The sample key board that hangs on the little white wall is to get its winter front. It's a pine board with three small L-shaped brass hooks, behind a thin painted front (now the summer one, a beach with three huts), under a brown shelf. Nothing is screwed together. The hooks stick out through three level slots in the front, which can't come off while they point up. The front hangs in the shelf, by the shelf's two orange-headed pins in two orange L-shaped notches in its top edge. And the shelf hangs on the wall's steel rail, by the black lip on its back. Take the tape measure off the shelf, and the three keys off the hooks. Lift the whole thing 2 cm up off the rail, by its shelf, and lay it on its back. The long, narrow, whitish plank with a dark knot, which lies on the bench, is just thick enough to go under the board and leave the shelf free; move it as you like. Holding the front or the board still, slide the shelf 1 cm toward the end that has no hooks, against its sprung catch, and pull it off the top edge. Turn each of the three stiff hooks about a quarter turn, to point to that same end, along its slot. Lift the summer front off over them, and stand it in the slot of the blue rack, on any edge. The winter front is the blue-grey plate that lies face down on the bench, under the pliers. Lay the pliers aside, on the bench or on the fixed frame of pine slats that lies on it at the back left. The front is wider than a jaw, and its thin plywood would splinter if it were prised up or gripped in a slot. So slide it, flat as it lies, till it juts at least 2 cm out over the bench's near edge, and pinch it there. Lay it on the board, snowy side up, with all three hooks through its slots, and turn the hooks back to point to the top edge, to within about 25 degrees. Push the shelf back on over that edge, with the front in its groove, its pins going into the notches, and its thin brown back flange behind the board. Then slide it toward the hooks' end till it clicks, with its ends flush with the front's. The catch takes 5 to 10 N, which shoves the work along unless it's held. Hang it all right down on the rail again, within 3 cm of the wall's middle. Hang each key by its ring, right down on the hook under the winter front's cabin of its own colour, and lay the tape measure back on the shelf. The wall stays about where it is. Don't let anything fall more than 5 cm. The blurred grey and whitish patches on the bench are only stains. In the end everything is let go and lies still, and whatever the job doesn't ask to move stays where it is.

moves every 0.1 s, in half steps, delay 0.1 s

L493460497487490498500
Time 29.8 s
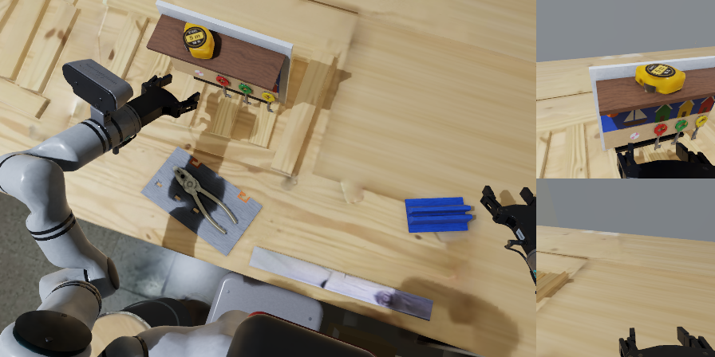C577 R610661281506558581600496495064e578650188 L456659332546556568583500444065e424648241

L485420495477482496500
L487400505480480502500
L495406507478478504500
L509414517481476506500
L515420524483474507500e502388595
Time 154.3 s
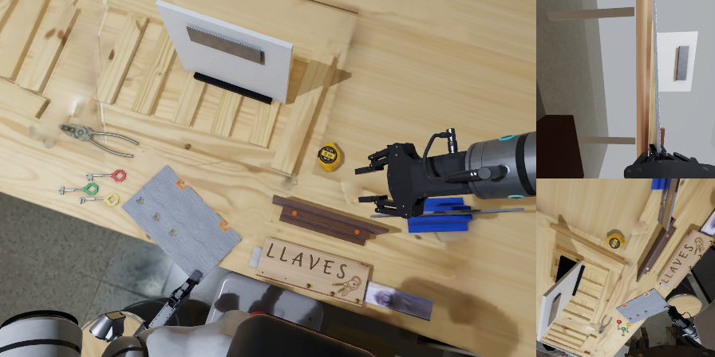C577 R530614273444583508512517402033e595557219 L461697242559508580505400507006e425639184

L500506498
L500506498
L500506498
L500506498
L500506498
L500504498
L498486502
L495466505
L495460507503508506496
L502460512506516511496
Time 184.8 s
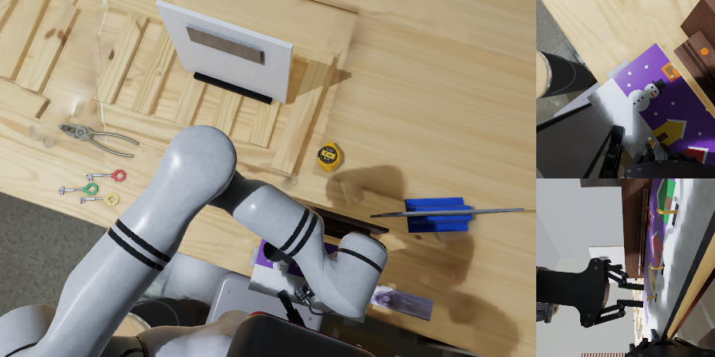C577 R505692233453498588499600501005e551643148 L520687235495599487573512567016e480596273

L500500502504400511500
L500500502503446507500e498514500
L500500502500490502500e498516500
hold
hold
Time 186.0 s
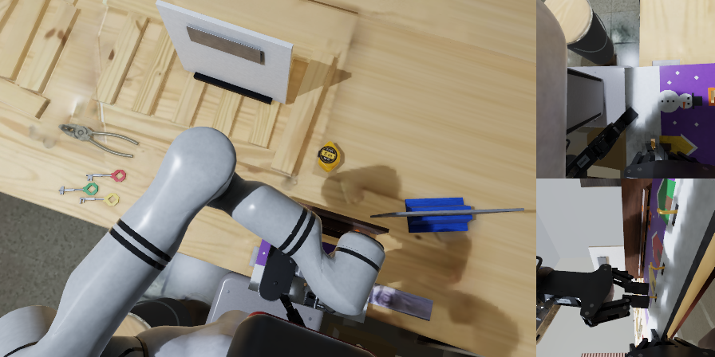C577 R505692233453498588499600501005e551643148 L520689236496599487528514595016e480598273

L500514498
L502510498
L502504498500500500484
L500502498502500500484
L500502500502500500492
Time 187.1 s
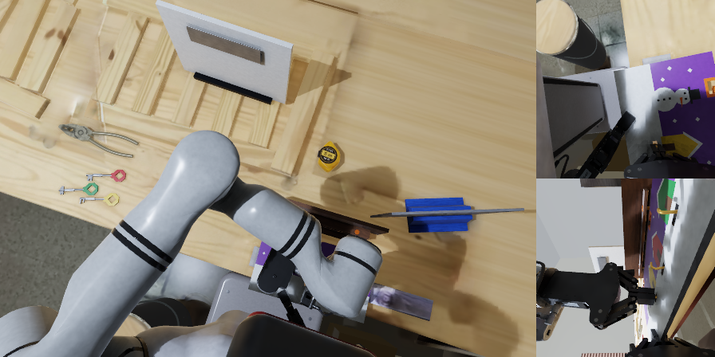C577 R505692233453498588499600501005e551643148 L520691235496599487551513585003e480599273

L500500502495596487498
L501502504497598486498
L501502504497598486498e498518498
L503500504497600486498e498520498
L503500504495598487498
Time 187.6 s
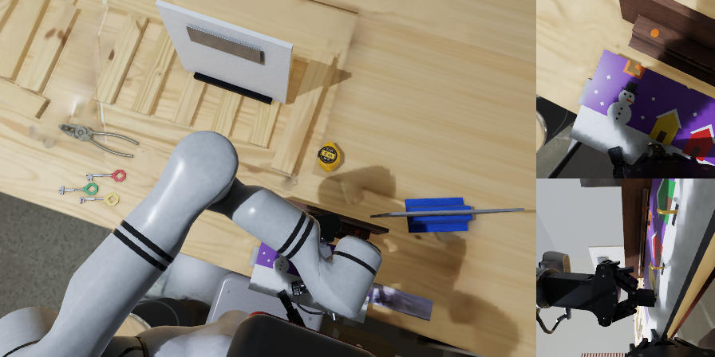C577 R505692233453498588499600501005e551643148 L520691235495599487600505506003e480601273

L503500504499552492514
L503500504500508498514
L502500502500500500512
hold
hold
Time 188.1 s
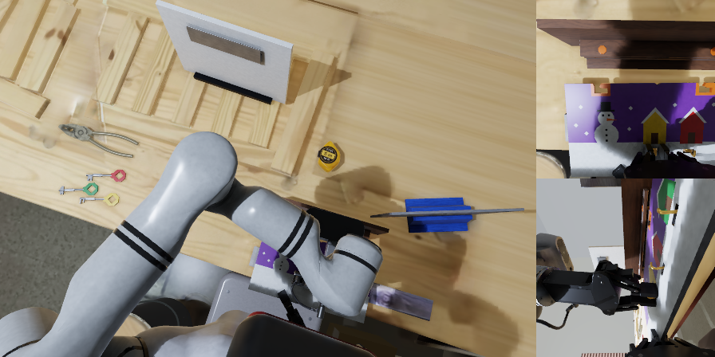C577 R505692233453498588499600501005e551643148 L520691236496599487596501473015e479602273

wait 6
R500498500 L501482504500496498500
R500496500 L504462509498492498500
L507464525495478497512
L508476531493466495512
L504484534493462495508
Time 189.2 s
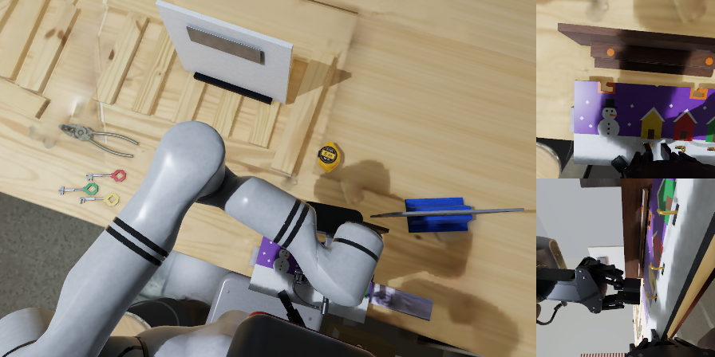C577 R505692233453499588499600501005e551642148 L521686237499599484599499484022e476600275

L506486533493462493500
L506488533491462494500
L504490534491462494500
L504490534493462495500
Re513502504 L505490536493462495500
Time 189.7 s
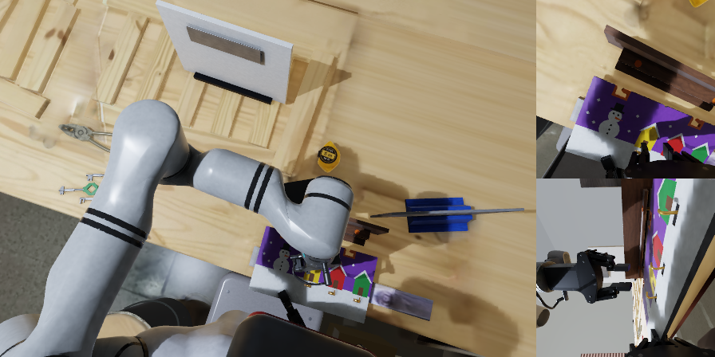C577 R505692233453499588499600501005e551642148 L523682245510597478598494518027e465600281

Re513502504 L505490536491462494500e453520511
L503490536491462494500e451522509
L501494536491462496500
L505492538493464493500
L505492538493464493500
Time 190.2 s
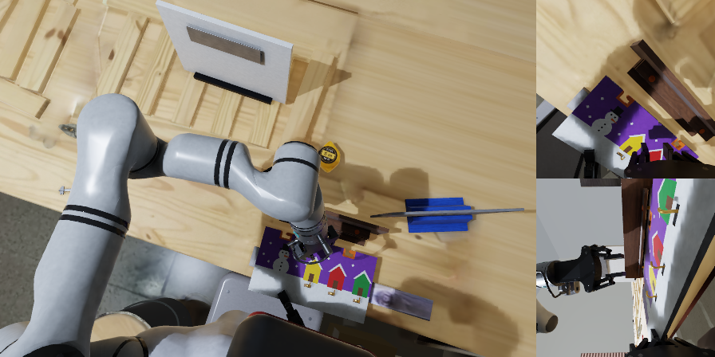C577 R505692233453499588499600501005e553642148 L524680253522594475586493551027e454604283

L503492538493462495500
L503492538491462496500
L503492538491462494500
L501494538493462493500
L502496540493464493500
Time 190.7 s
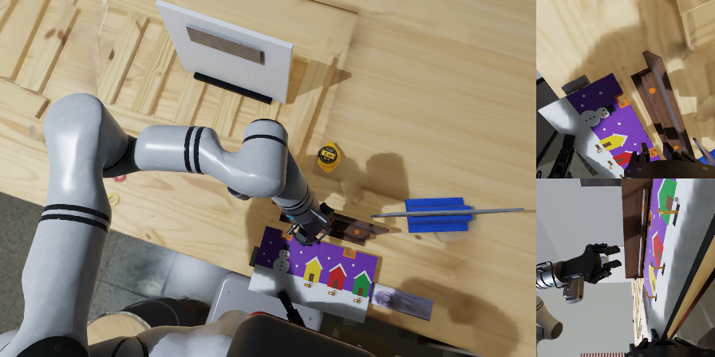C577 R505692233453499588499600501005e553643148 L525677262535591478564494577027e444605284

Re513502504 L501496538493466495500
Re513502504 L500498533493470497500
L501498524495478497500e480518494
L501500516497488496500e487516494
L500504510498490498500
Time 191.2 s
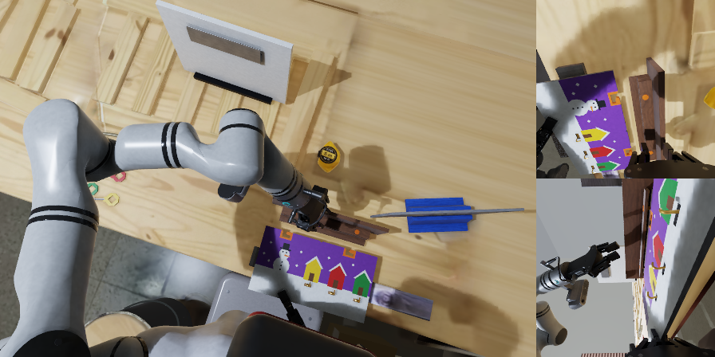C577 R505692233453498588499600501005e554643148 L526676269544588482542497591027e438608283

L500502512498486498500
L499502515498486498500
L499502516498486498500
L499502518498486498500
L499502515498490498500
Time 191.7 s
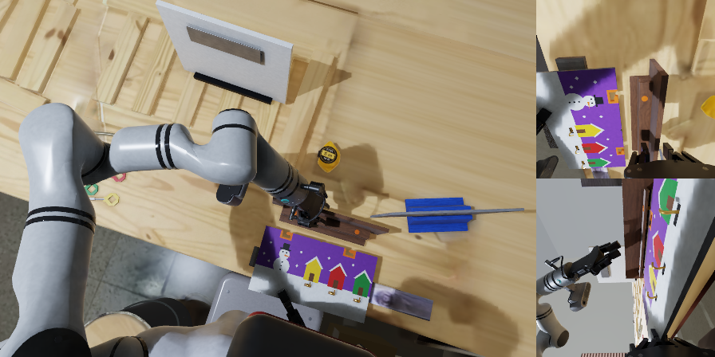C577 R505692233453498588499600501005e554643148 L526677272547587485532500595027e436609282

L500500508
L499500504
hold
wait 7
L510516500
L518530499
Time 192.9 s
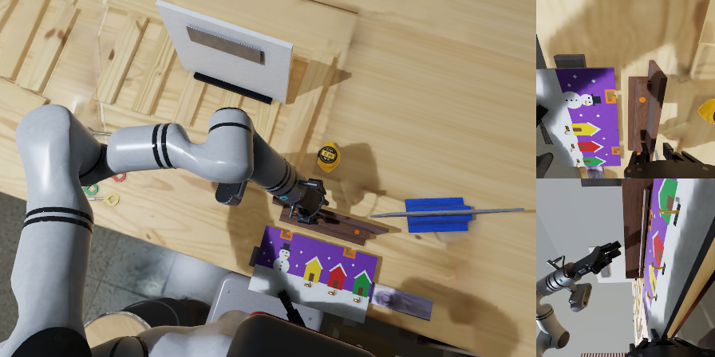C577 R505692233453498588499600501005e554643148 L526678273548587486528500596027e435610282

L517528495
L515522493
L513520495
L513518493
L509510496
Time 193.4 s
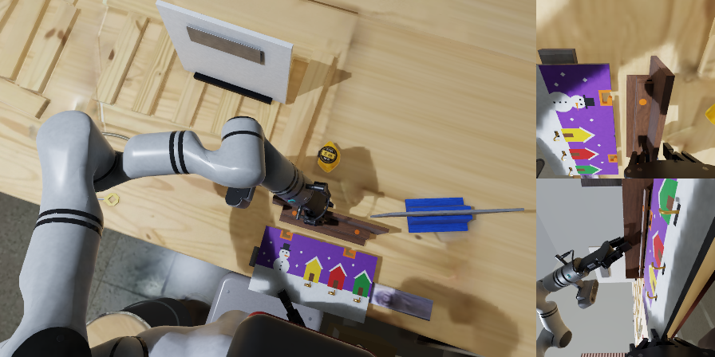C577 R505692233453498588499600501005e554643148 L530684273548587486528500596027e438614281

L507508495
L507510497
L507512497
L507512497
L507512495
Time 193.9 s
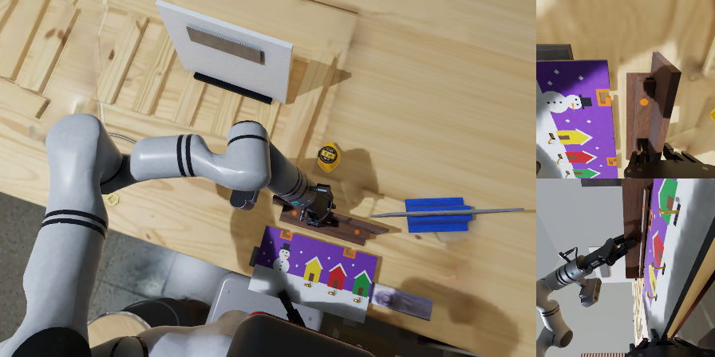C577 R505692233453498588499600501005e554643148 L531686273548587486528500596027e440615281

L505508495
L504504497500500500473
L502502500500500500473
L500502498500500500484
L500500498500500500493
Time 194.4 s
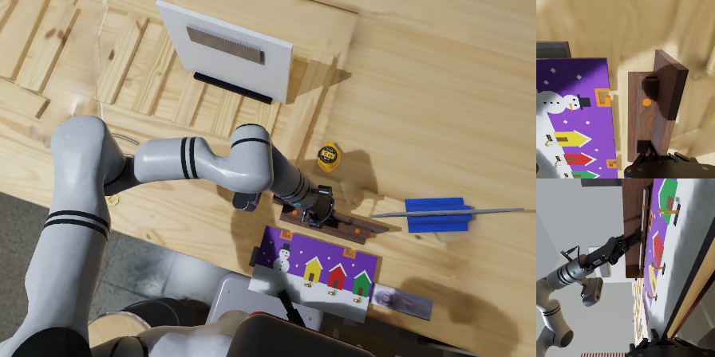C577 R505692233453498588499600501005e554643148 L532688272548587486528500596008e440616281

L500500498500500500493
L500500498500500500493
hold
hold
hold
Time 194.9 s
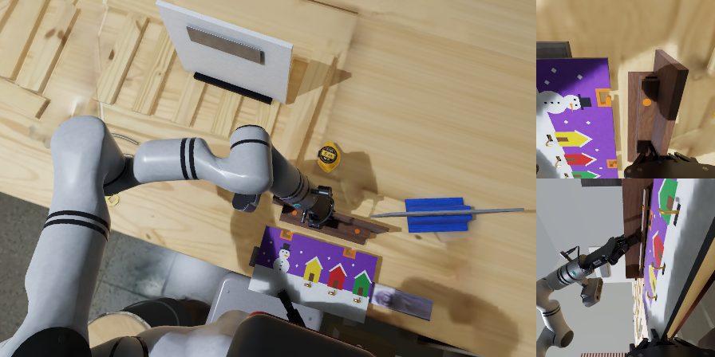C577 R505692233453498588499600501005e554643148 L532688272548587486528500596008e440616281

hold
L493498495
L484498491502498502493
L483498487
L487498484
L491500487502500500493
L494500489
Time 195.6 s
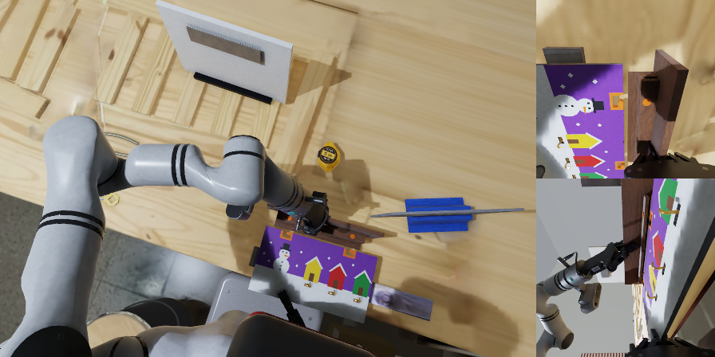C577 R505692233453498588499600501005e554643148 L529687269547587488527499596008e438616280

L496500491
L498500488
L498500488
L497500486
L497500493
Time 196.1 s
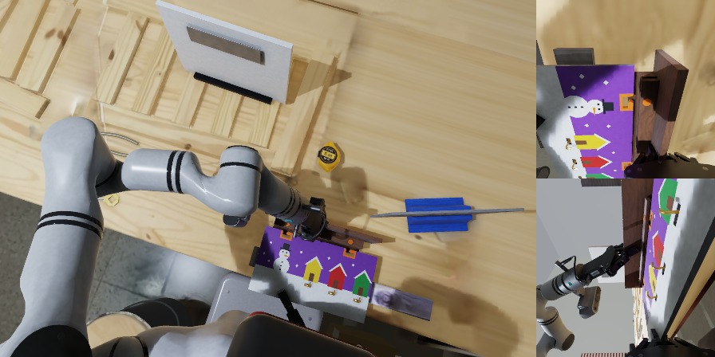C577 R505692233453498588499600501005e554643148 L528687266547587488527498596008e437616280

hold
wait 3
L502498500
L502498498
L500498490
L497498482
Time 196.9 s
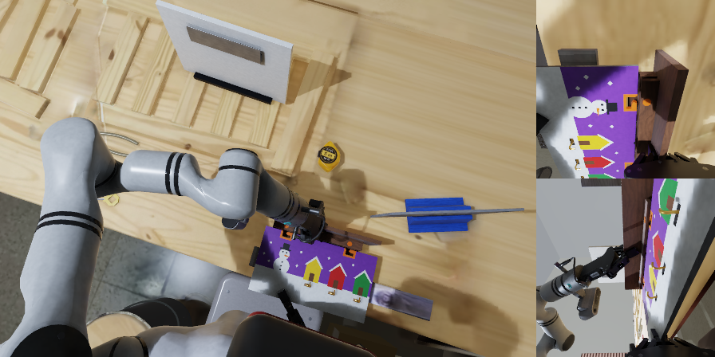C577 R505692233453498588499600501005e554643148 L528687265547587488527498596008e436617280

L494500479
L495502483
L497502486
L499502486
L497502484
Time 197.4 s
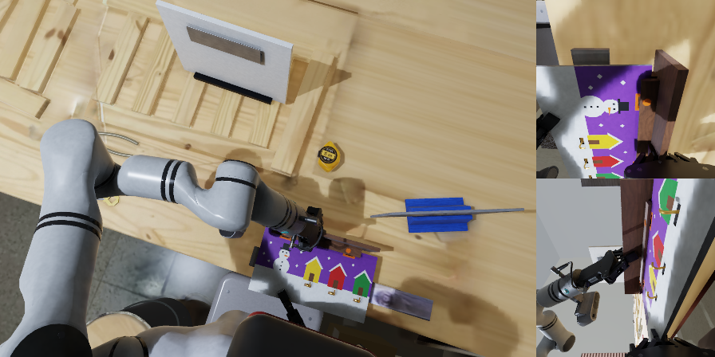C577 R505692233453498588499600501005e554643148 L527687261548587489527498596008e436617280

L497500484
L498500488
L498502488
L500502490
L500502490
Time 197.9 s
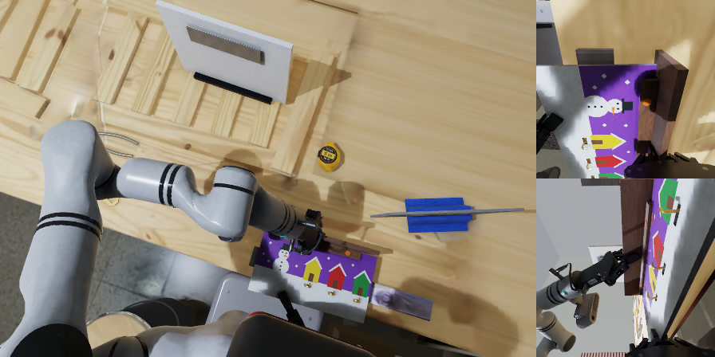C577 R505692233453499588499600501005e554643148 L526687260548587489527497596008e436618279

L500502490
L500500490
L500500490
L500500490
L500500490
L500500490
L500500492
L499500494
L499500494
L499500494
L505502493
L509502492
L513500491
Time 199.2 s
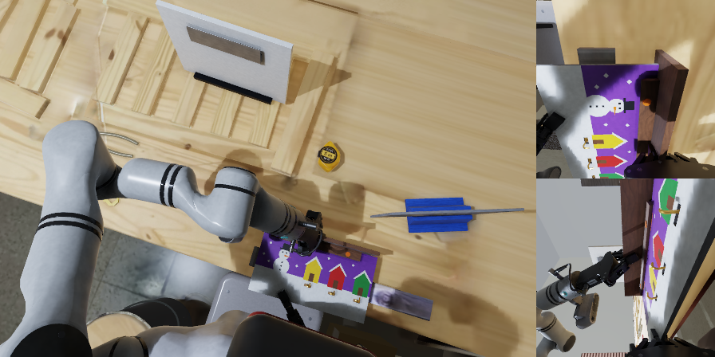C577 R505692233453499588499600501005e554643148 L527687260547587489527497596008e436618279

L513500491
L512500490
L514500489
L509500492
L505500493
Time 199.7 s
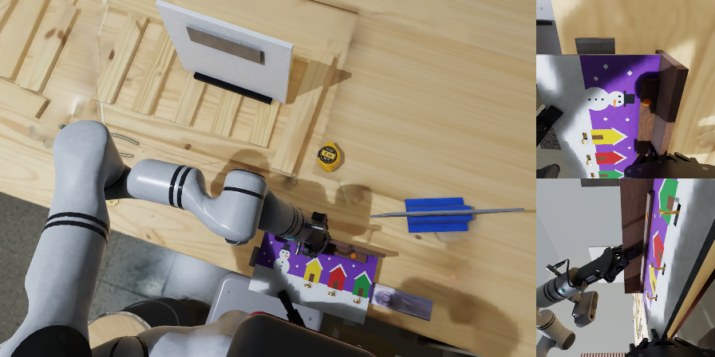C577 R505692233453499588499600501005e554643148 L529687259547587489527497596008e439618280

L503500493
L503500493
L503500493
L503500493
L503500493
L503500493
R498500500502500500514 L503500493
R498500500500500500513 L503500495
R498500500500500500511 L501500496
R499502496 L501498504
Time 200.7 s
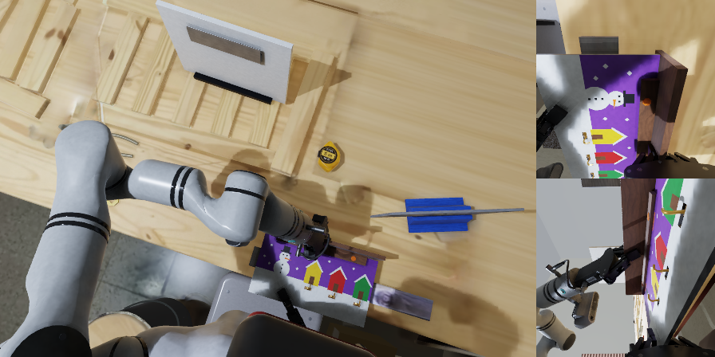C577 R505691234453498588499600502016e554643148 L529687258547587488527499596008e439618280

R510504476495500497500 L501498506
R519502460493500495500 L501498506
R522506447491498494500 L501500508
R521506447489498494500 L501500508
R512504465493498497500 L502480510
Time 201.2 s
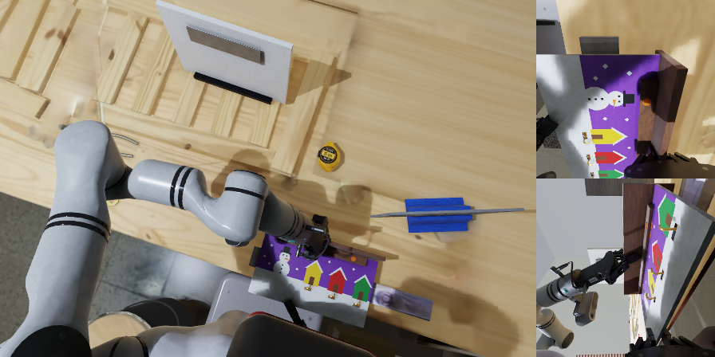C577 R509691227454503589502600498017e556639144 L529687257547587488528499596008e439618280

R501504484 L502460510
R497502494 L499452518504500497493
R497504496 L497452525505500495493
R497502496 L483460548512504490493
R497500496 L473468562519508484493
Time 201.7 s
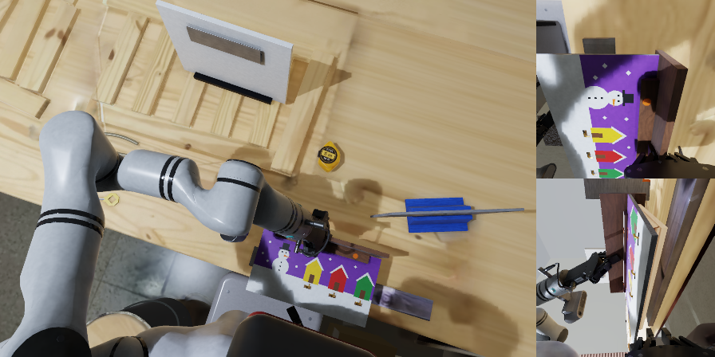C577 R510692224454505588503600496017e557637141 L528678260549587488529496595008e437613281

R497500496 L468476567517504484493
R497500496 L468474567517504484493
R497502496 L466472569519506484493
R497502496 L468476565519504484493
R497502496 L465476564519502484493
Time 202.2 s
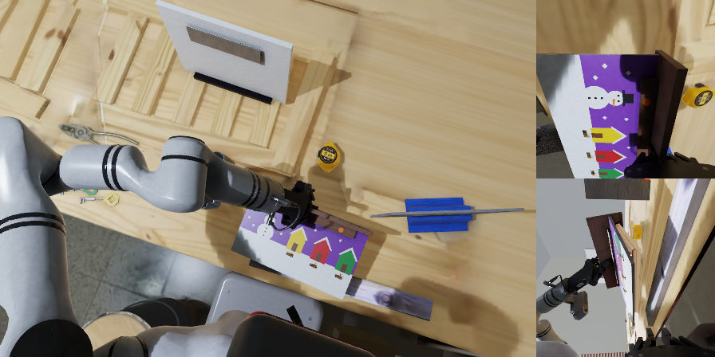C577 R510692224454505588503600496017e557637141 L520672274559580497536476590008e419610277

L463472564523504481493
L466476559519502484493
L464478556520500486493
L461472560525502483493
L467478551520500486493e457510455
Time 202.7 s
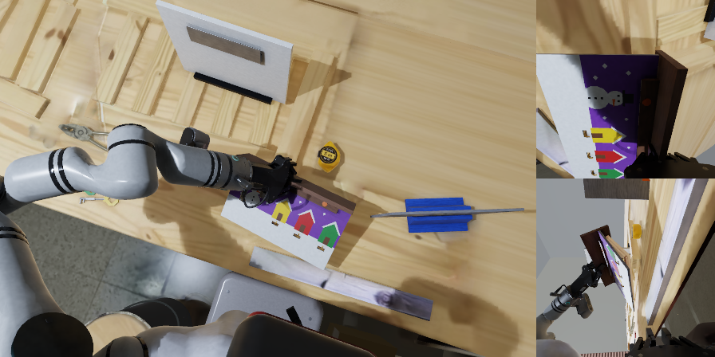C577 R510692224453505588503600495017e557637141 L512666287571571507537454581008e403609268

L465478551520498486493e460516453
L463472554527502483493
L470482546518498488493
L469482542518496488493
L465472549532500484493
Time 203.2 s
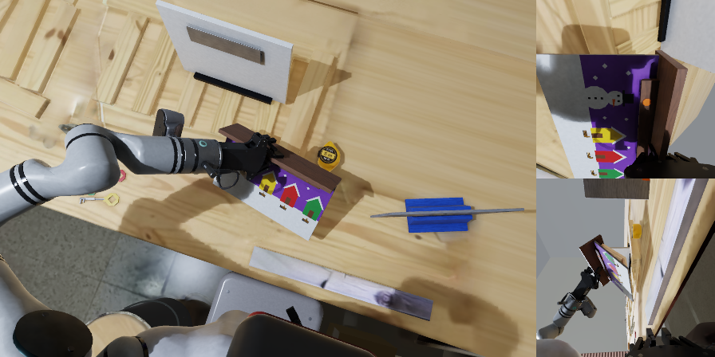C577 R510692224453505588503600496017e557637141 L504661297579559518533436569008e394613256

L456470559533494480493
L458474549531494480493
L460476544531492482493
L460476544531492482493
L463478540531492482493
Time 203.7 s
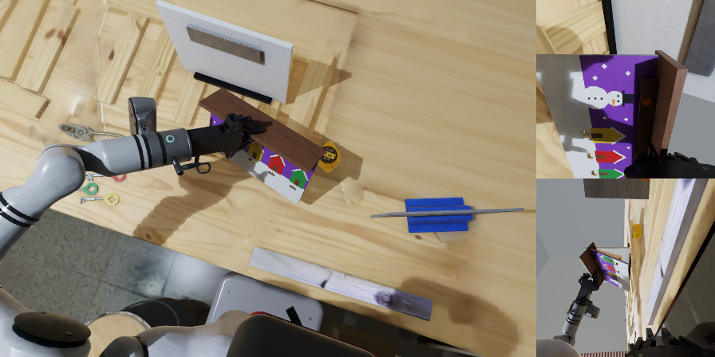C577 R510692224453505588503600496017e557637141 L494654308586539534522413544008e391624240

L464478535531492480493
L465480529531492480493
L463478529531490480493
L466478525531490482493
L466478525531490482493
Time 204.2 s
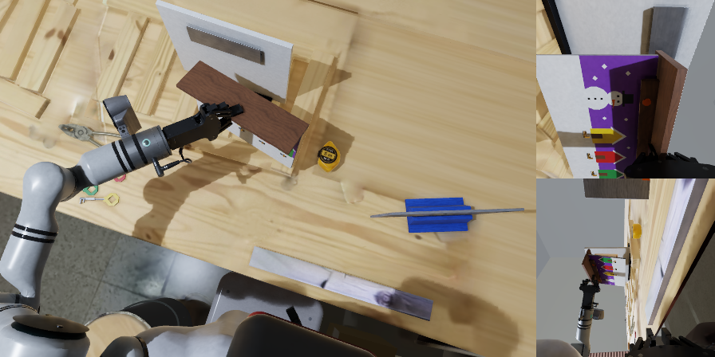C577 R510692224453505588503600496017e557637141 L485649316587513547507401515008e401639227

L467478520531490482493
L467476519531490482493
L470474514531492482493
L472474513533492481493e552526517
L474474511533490481493e549522521
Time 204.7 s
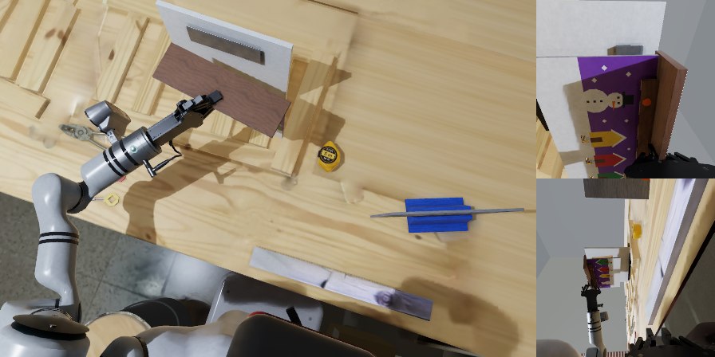C577 R510692224453505588503600496017e557637141 L476644321583486554494401484008e413648225

L475472507533490481493
L474470505533490481493
L472468505534488483493
L488476512511494494493
L502484522486498503493
